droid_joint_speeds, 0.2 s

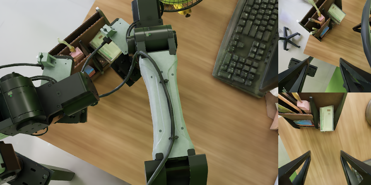R joints 33 120 113 -69 -13 -39, 364 50 154, 6 30 -95, 96 -29 -3, 76. L joints -39 71 73 -83 -17 -61, 196 133 217, 31 13 -94, 39 -92 0, 77. Camera 109 -93 947, 24 11 -97, 43 -90 0

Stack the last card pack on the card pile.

[0.02, -0.01, 0.00, -0.01, 0.02, 0.00, 0.22, 0.00, 0.00, 0.00, 0.00, 0.00, 0.00, 0.22]
